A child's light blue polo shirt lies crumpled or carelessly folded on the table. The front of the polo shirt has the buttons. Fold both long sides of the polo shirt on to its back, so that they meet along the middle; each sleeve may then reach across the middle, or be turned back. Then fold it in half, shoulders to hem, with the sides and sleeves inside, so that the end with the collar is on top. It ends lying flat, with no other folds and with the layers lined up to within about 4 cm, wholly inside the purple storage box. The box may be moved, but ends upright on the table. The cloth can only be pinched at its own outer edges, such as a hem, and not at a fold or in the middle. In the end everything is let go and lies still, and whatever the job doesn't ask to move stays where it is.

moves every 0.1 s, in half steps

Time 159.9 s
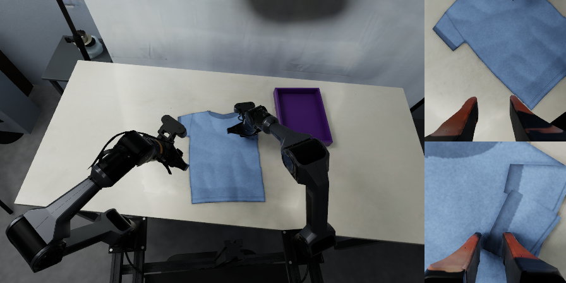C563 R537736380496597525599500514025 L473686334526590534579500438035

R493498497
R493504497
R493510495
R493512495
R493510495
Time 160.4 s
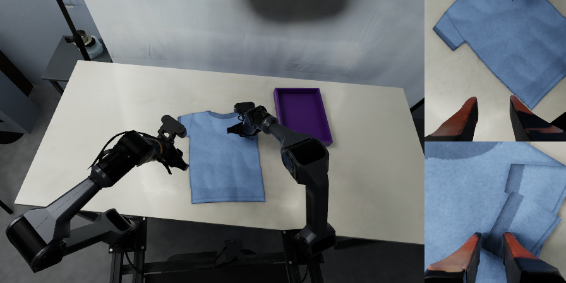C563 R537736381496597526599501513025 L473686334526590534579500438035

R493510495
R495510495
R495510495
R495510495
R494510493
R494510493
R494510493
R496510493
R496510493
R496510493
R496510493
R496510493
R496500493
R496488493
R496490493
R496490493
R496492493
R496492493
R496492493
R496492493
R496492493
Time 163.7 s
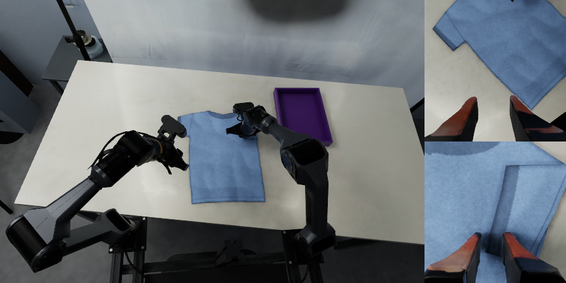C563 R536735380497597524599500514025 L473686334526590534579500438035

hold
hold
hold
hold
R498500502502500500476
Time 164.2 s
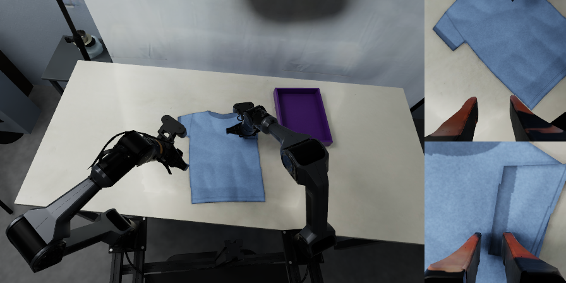C563 R536735380497597524599500514025 L473686334526590534579500438035

R498500502502500500476
R498500502502500500490
R498500502502500500490
R498500502502500500490
hold
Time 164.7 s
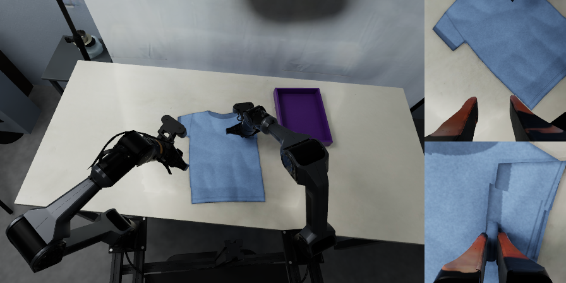C563 R536735379497597524599500514012 L473686334526590534579500438035

hold
hold
hold
hold
hold
R521474504497500505490
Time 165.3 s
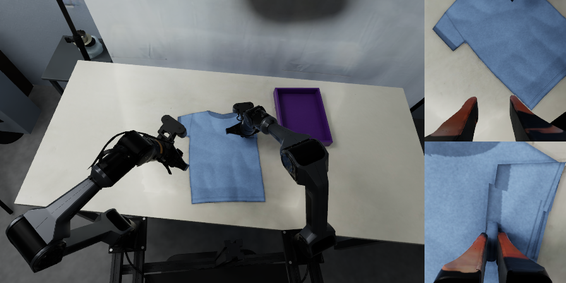C563 R536735380497597525599500514012 L473686334526590534579500438035

R542448507496500511490
R548420506497500513490
R546406504495502515490
R525402501495500515490
R508396498496500517490
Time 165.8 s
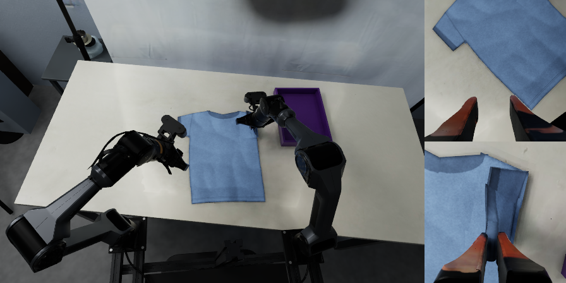C563 R543719381489596525599508514012 L473686334526590534579500438035

R483400498495500522490
R465404497493500524490
R444422496493498526490
R429440493493498526490
R441460492494498520490
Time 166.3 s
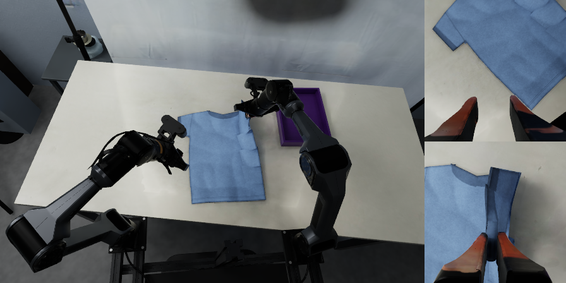C563 R536703382476594523597522513012 L473686334526590534579500438035

R433486492495498513490
R423508492494500510490
R433516494493500506490
R434534496
R434544500498500498490
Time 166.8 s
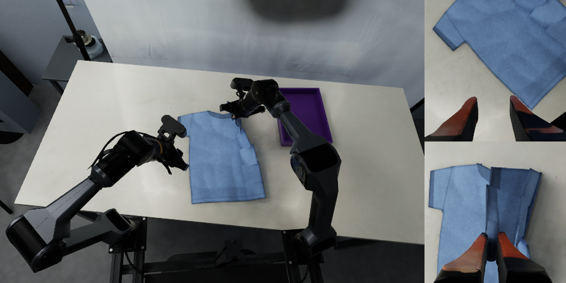C563 R521704381471593521595527514012 L473686334526590534579500438035

R447540503
R450550505
R450558507
R461552509
R466560505
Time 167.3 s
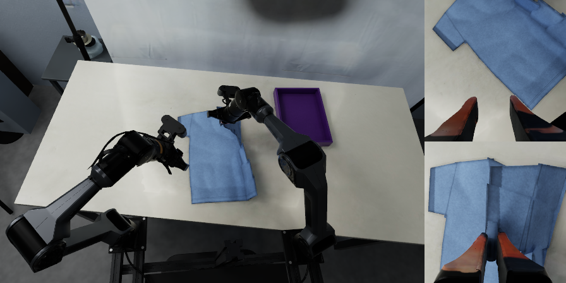C563 R511714381471593521596526513012 L473686334526590534579500438035

R472562502
R476562501
R484548500
R488542501
R492538500
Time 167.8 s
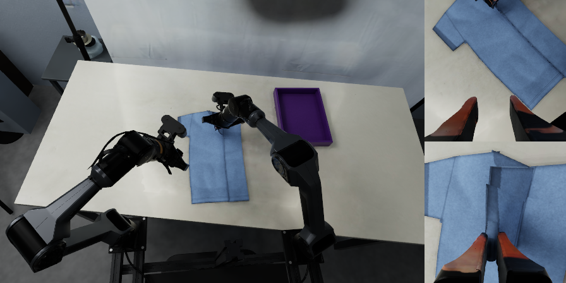C563 R507722381471593522596526514012 L473686334526590534579500438035

R492538500
R494538499
R494534499
R496530499
R496528499
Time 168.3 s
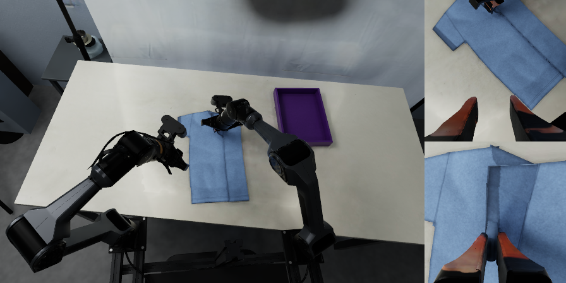C563 R506727381472593522596526513012 L473686334526590534579500438035

R495528497
R495526497
R495522497
R498518498
R498514498
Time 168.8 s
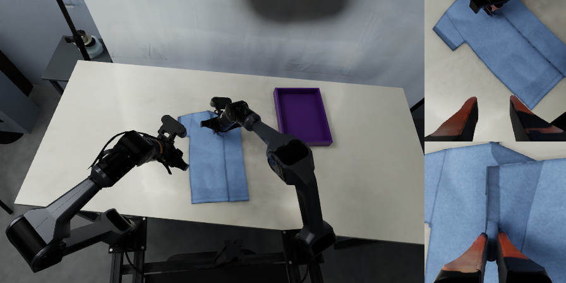C563 R506729381472593522596526514012 L473686334526590534579500438035

R500512498
R500510498
R500510498
R498510498
R498506498
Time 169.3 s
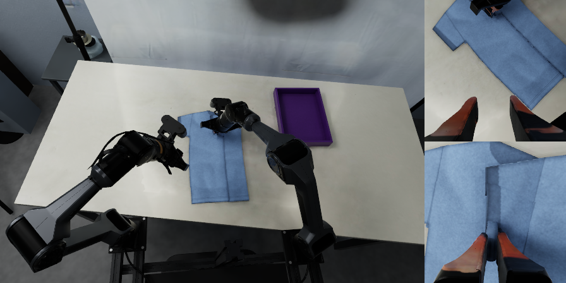C563 R506731380472594521596526513012 L473686334526590534579500438035

hold
hold
hold
hold
hold
R502468500502500498526 L486498509500494502500
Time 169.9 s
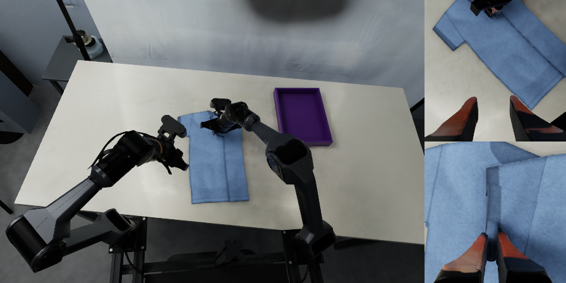C563 R506731380472594521596526513015 L472686335526590534579500439035

R505438497502500498526 L470500521500486502500
R507412494500500500519 L459500527500480502500
R507422494 L466500522500484502500
R482450481497502497500 L462500523500482502500
R455478465490504492500 L454500524500480502500
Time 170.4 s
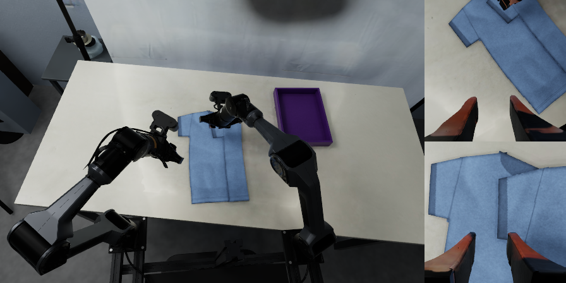C563 R504720380471594521596526513036 L466686339522590537586500448035

R445490457488506490500 L451500527500478502500
R440512450487506488500 L448500524500478502500
R446532450487506487500 L449500521500478502500
R449540454489508486500 L449500521500480502500
R466534465491506488500 L460500515500484502500
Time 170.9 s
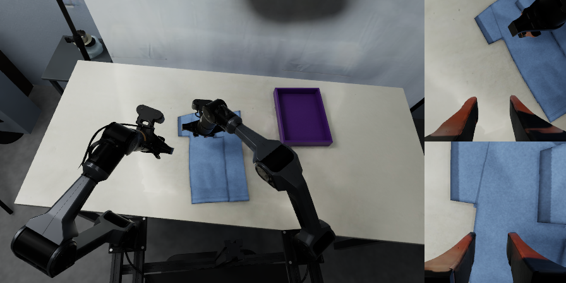C563 R489723370477596515597522509036 L456686344516590540593500463035

R473528469494506489500 L475500508500492502500
R480522476494506491500 L490500502
R483520477496506491500 L496500501
R487518478496506491500
R490514482496504493500
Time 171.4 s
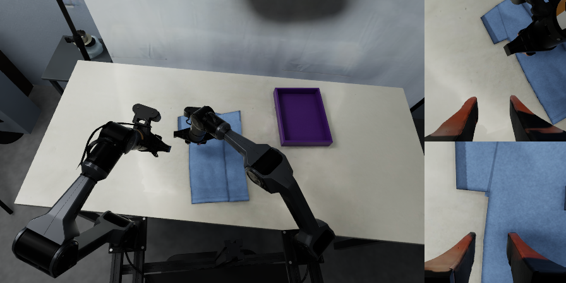C563 R484727365481597512598519506036 L454686345515590540594500465035

R495512485496504493500
R497508488498504492500
R497508488498504492500
R497508488499502494500
R498510490499502494500
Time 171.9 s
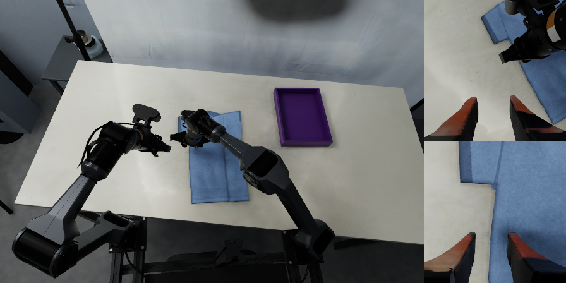C563 R481729362483598511598517505036 L454686345515590540594500465035

R500508492499502494500
R505504495499502494500
R508502498499502494500
R510500500
R511500502
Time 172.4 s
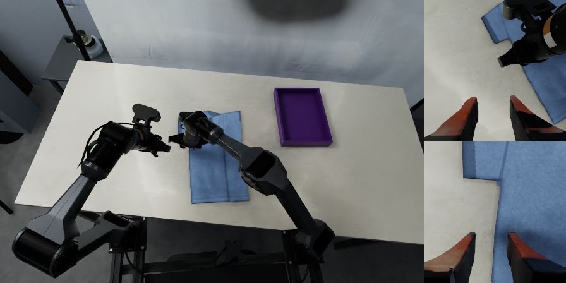C563 R479730361483598511599516505036 L454686345515590540594501465035

R511500502
R508500500
R506500501
hold
hold
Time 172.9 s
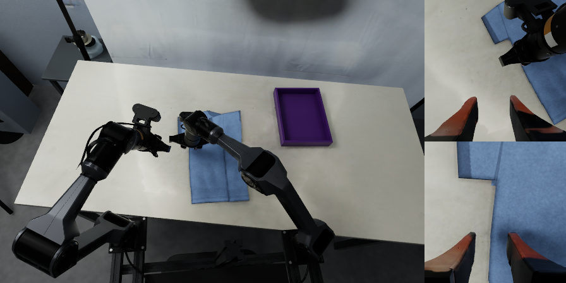C563 R481730361485598511599514504036 L454686345515590540594501465035

hold
R501512506500508500488
R502522510500514502488
R503528514502518502494
R501522512502512502500
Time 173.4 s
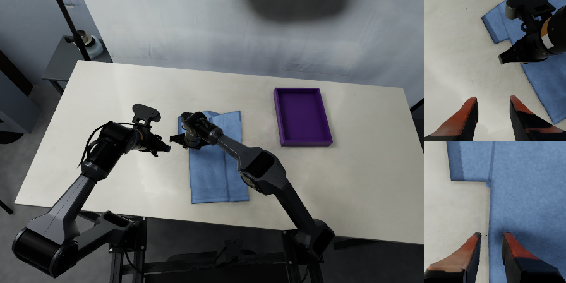C563 R481732362486598511599514499025 L454686345515590540594501465035

R500520510502508502500
R499520506
R497520507
R499522504
R499522504
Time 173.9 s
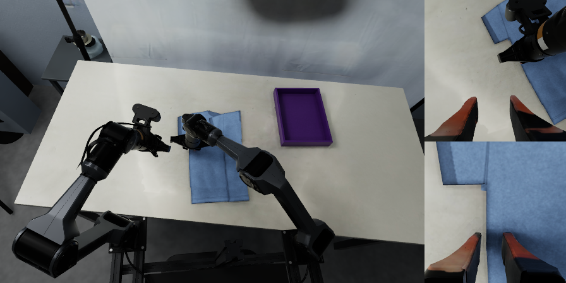C563 R481736362487598512599514495025 L454686345515590540594501465035

R499522504
R499516504
R500516502
R502516502
R502516500
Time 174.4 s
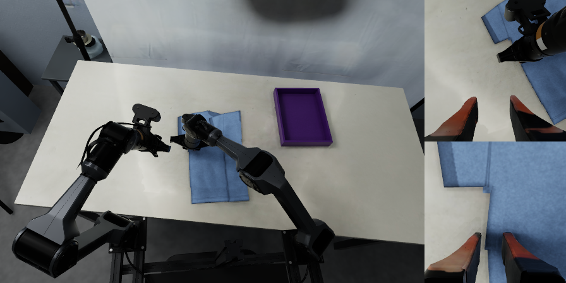C563 R481736363486598513599515496025 L454686345515590540594501465035

R504516499
R504516499
R504516499
R503514497
R505514497
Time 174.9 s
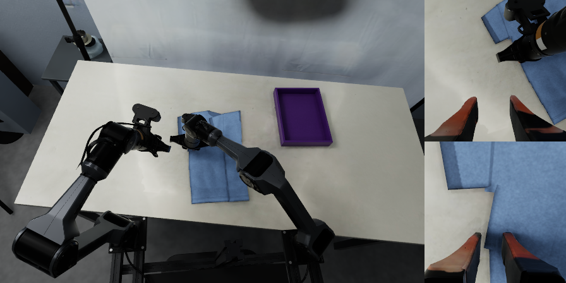C563 R480736363485598514599516495025 L454686345515590540594501465035

R505514497
R505512497
R505512497
R505512497
R505512497
R505512497
R505510497
R505510497
R505510497
R505510497
R505510497
R505510497
R505510497
R505510497
R505510497
R505502497498500498476
R505492497498500498476
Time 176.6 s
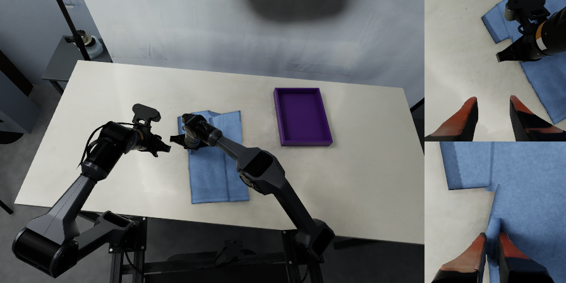C563 R480736364485598514599516495013 L454686345514590540594501465035

R505494497497500497488
R503494497498500498488
R502492500498500498488
R502494498
R502492500
R502492500
R502494500
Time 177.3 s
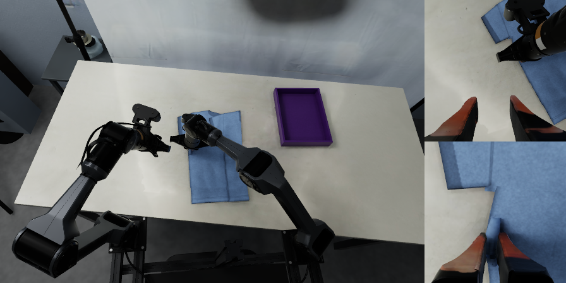C563 R480737363486598514599515495013 L454686345514590540594501465035

R502494500
R502494500
R502494500
R502494500
R502494500
R500496500
R500496500
R500496500
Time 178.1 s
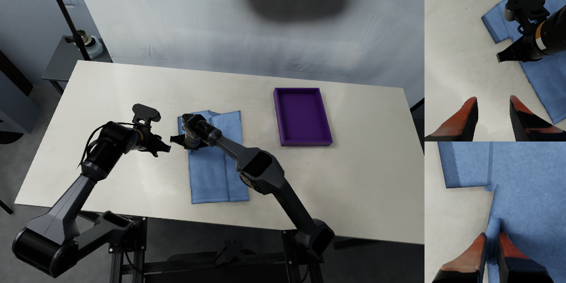C563 R481737363486598513599515495013 L454686345514590540594501465035

R500496500
hold
hold
R498496500
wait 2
R511464502503500512490
R523430501503500522490
R530404508504500528490
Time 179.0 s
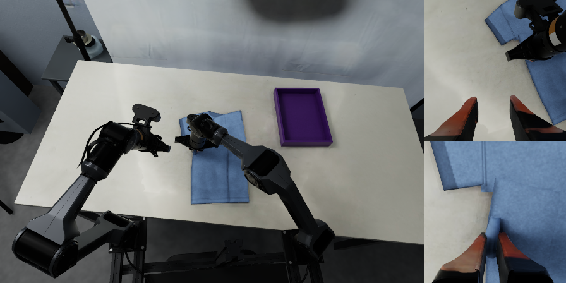C563 R486733361485598509598516493013 L454686345514590540594501465035

R524386517511498530490
R532386516511498530490
R542396513510496528490
R552422511511496530490
R560442511512498534490
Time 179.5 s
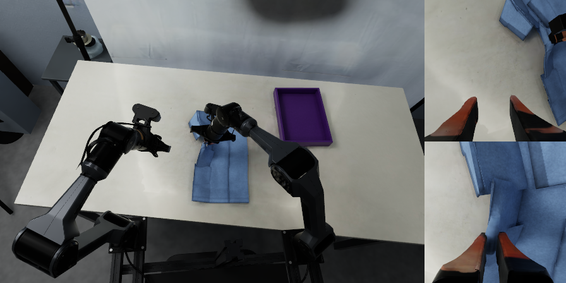C563 R497717361471595508595530493013 L454686345514590540594501465035

R544460513513498530490
R542480515513498532490
R544494515514498534490
R536498517515498530490
R531506520515500532490
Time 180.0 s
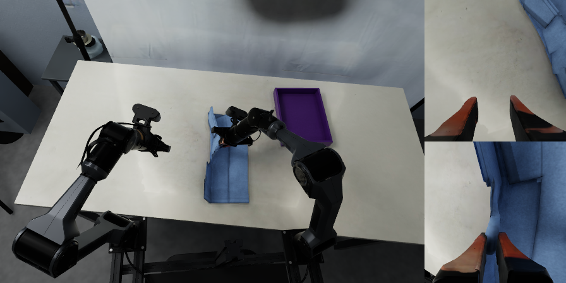C563 R511718359451587507587549492013 L454686345514590540594501465035

R525510519516500533490
R519506520514500528490
R511508520514502528490
R504512520512502526490
R503520516509500525490
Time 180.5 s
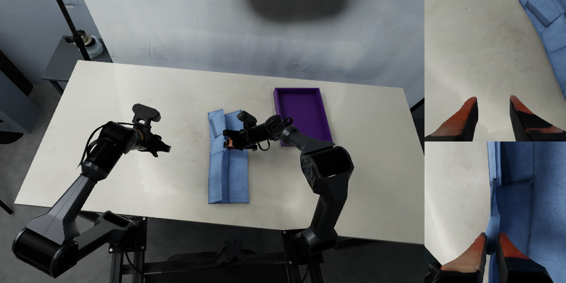C563 R515722359434575509574566493013 L454686345514590540594501465035

R503520516509500521490
R501514516510502518490
R500510516510502518490
R500508518510504518490
R502508518511504520490
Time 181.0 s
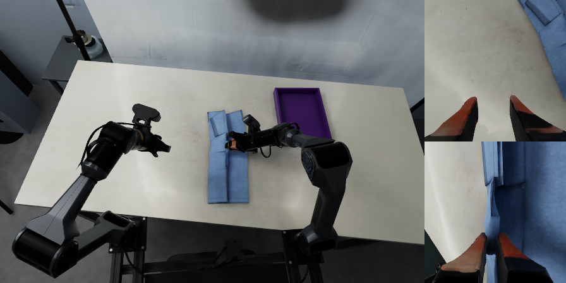C563 R517726360425565513564576493013 L454686345514590540594501465035

R502508518510504518490
R499504515508502510490
R497500513507500505490
R496498509506500501490
R498498509
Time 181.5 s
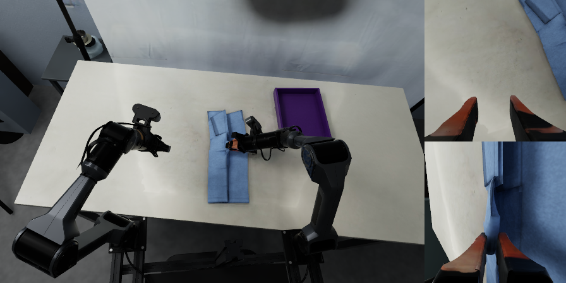C563 R517727361421559515559580494013 L454686345514590540594501465035

R498498509
R498498509
R498498509
R497498507
R497498507
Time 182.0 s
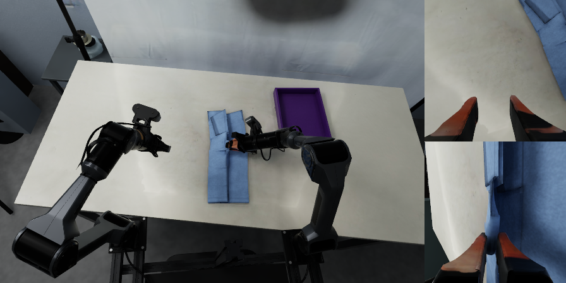C563 R517727361421559515559581495012 L454686345514590540594501465035

R499500506
R499500504
hold
hold
hold
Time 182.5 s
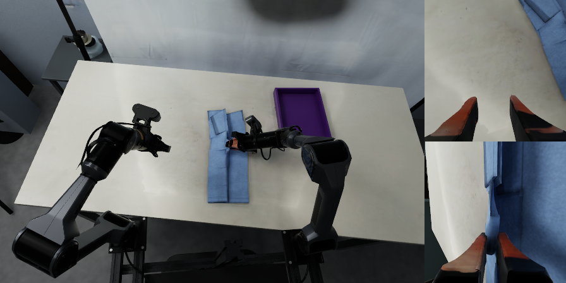C563 R517727362421559516559580495012 L454686345514590540594501465035

hold
hold
R508470498500500500539 L516498509500504500500
R516442497500500500539 L534496515500510500500
R521418495500498500529 L548496524500514500500
R520432496500498502510 L539496520500512500500
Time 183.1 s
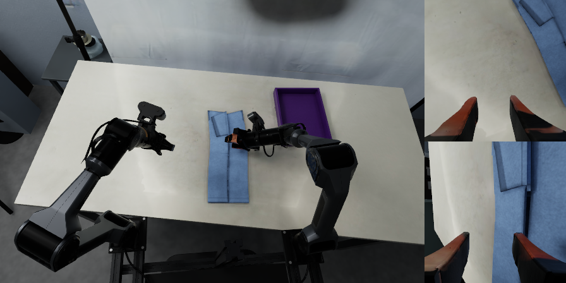C563 R519719362422560517560580496049 L458685346516591539592501461035

R527450492509488494500 L554498523500514498500
R535464490517476486500 L570496528502518498500
R529474492514480489500 L558496524502514498500
R533486493517476486500 L566498522502516498500
R538496494521472483500 L577500522502518498500
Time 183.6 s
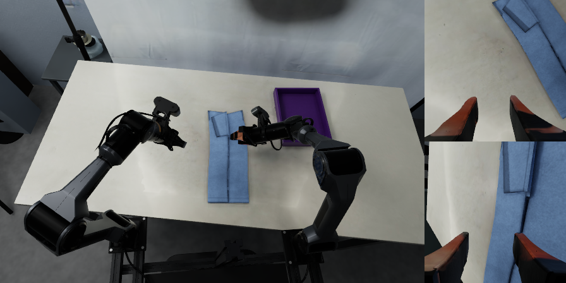C563 R524715362424563514564576508050 L467685350519591537588501453035

R529496494517476486500 L562500519502514498500
R534500495517474484500 L567502518502516498500
R540504495519470482500 L577502516502518498500
R532502495515476486500 L562502513501514496500
R538508496517474484500 L539500508502508498500
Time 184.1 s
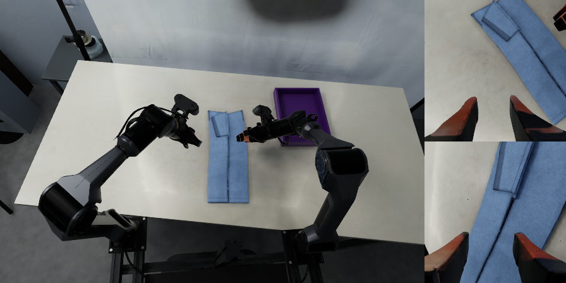C563 R530716363430570510570565531050 L480686353523591534582501443035

R544512495518472480500 L518498506
R554514496520466477500 L513498503
R561518497521462475500 L511498504
R565518498519462473500 L511500504
R567520498519462473500 L509500502
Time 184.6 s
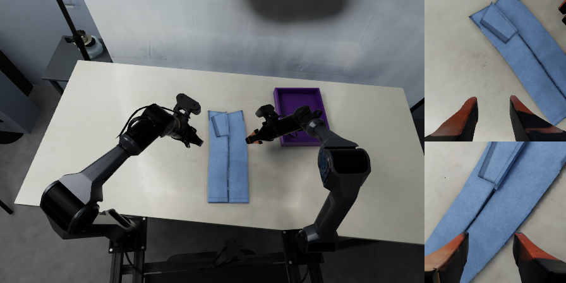C563 R539718364438578508569549553050 L481686353523591534582501442035

R571520497516462472500 L506500501
R573520496516460472500 L504498501
R575518498514460470500
R579518497512460471500
R582516499510462471500
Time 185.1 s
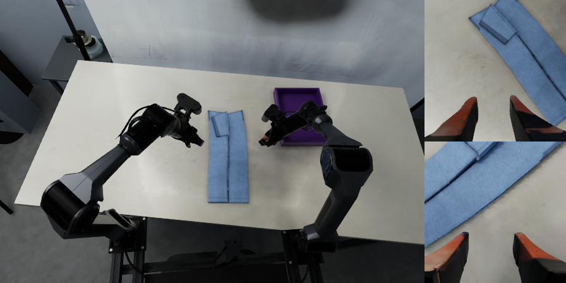C563 R554721366454589504557526578050 L482686353524591535581501442035

R585514498510462471500
R588512499510462469500
R592510498507462468500
R594508498505462468500
R596506498505462468500
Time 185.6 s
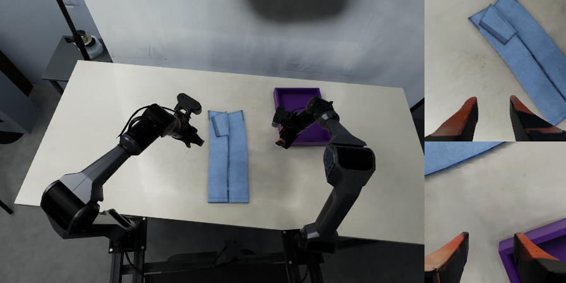C563 R569722367470595502540510591050 L482686353524591535581501442035

R600504497503462467500
R600502497501462467500
R598500497499464467500
R589498495497470470500
R576498494496476474500
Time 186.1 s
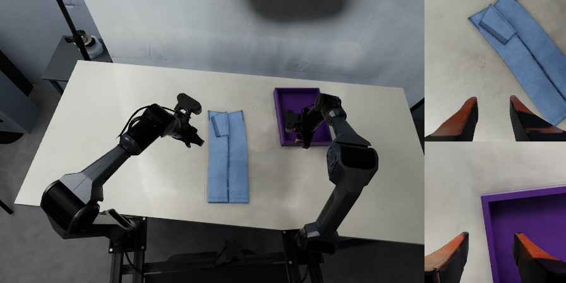C563 R586722369490600501516500599050 L482686353524591535581501442035

R551498491497484484500
R543498491495488487500
R541498491495490489500
R541496491495490487500
R539498491495492489500
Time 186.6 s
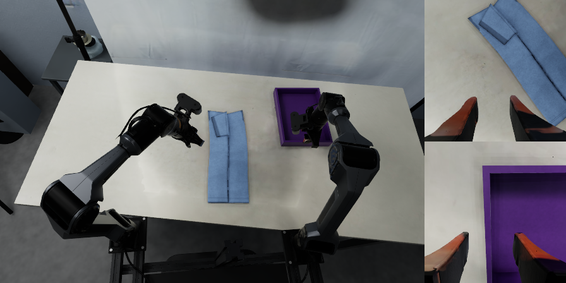C563 R595721369500600501505499600050 L482686353524591535581501442035

R535498490495492489500
R531500491494494491500
R531500491494494491500
R531498491496496491500
R526498490496496493500
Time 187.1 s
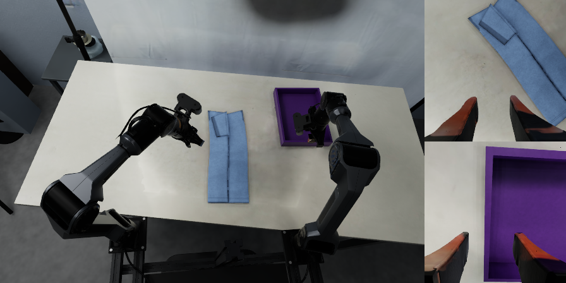C563 R599721370504600500500500600050 L482686353524591535581501442035

R520500489497498495500
R516500490497500495500
R514500491
R512500491
R510500492
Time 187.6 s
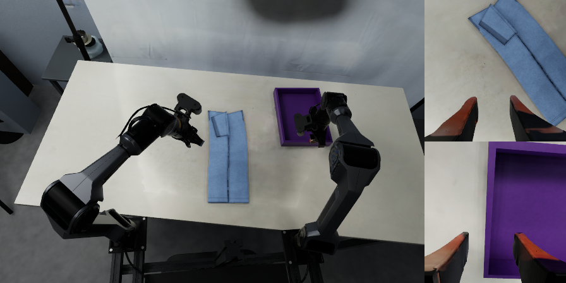C563 R600721369506600500498500600050 L482686353524591535581501442035

R508500492
R507500492
R505500495
R501500496
hold
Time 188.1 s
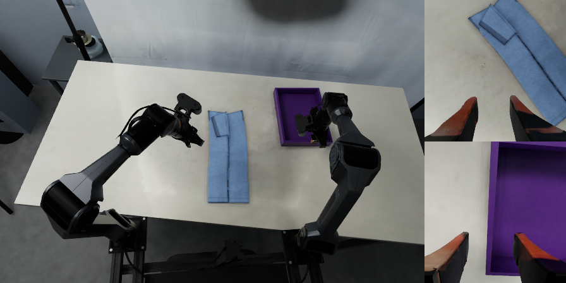C563 R601721369507600499499501600050 L482686353524591535581501442035

hold
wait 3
R498524500499500504500
R496542501499500506500
R497554503500500508500
R495542507502500508500
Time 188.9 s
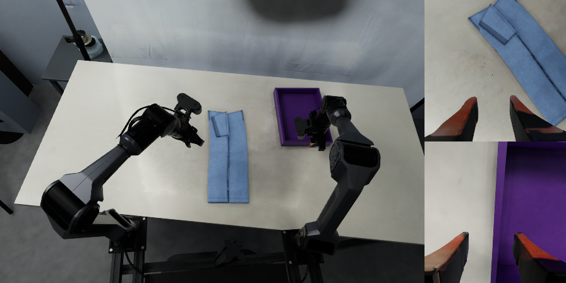C563 R601725367505600496500504600050 L482686353524591535581501442035

R496536509504500507500
R496532509504500507500
R495534507503500505500
R495532507
R493528508503500505500
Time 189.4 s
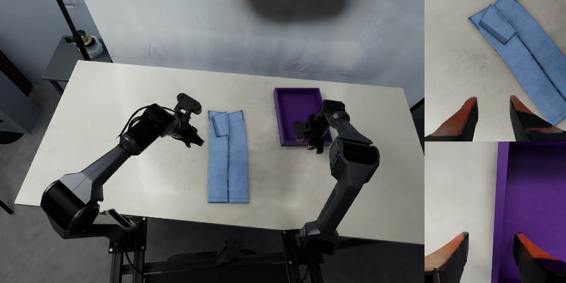C563 R601731367502600496500504600050 L482686353524591535581501442035

R493526508503500505500
R495526507503500505500
R495526507
R495520507
R495514507
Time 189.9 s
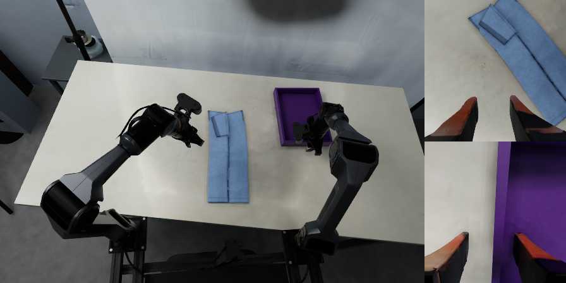C563 R601734367501600497501503600050 L482686353524591535581501442035

R497510507
R497508507
R497506507
R499504504
hold
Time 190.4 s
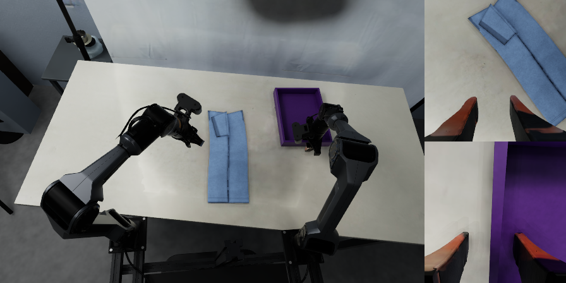C563 R600736367500600497500503600050 L482686353524591535581501442035

hold
hold
hold
R500498500500500500460
R500498502500500500460
R500500500500500500465
